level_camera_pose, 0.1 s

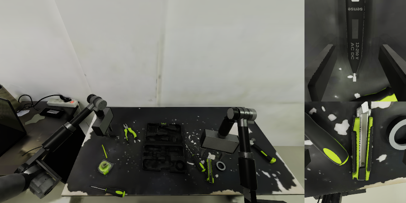R 318 689 309, -4 99 -16, 97 0 -23, 82. L -270 735 482, 8 100 -1, 17 -1 98, 36. Base. Camera 774, 1 69 73, 100 -1 0
R579672327496599484597500477082 L432684371508600499517499598036 B500500500

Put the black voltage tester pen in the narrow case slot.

R580672327496599484597500477082 L432688370508600499517499598033
